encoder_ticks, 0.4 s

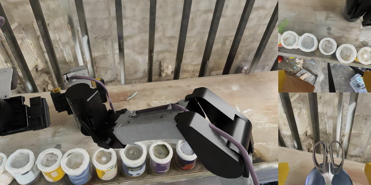R joints 48 116 77 29 38 6, 457 138 214, 98 16 -14, 16 -99 -2, 93. L joints 14 76 97 -83 6 12, 271 260 304, 47 1 -88, 1 -100 0, 94. Camera -73 84 679, 69 -18 -70, -26 -97 0
2588,3365,2926,2375,2481,2122,93,2208,2914,3146,1101,2122,2185,94

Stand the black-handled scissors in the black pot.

2601,3320,2874,2360,2496,2129,94,2208,2914,3146,1101,2122,2185,94
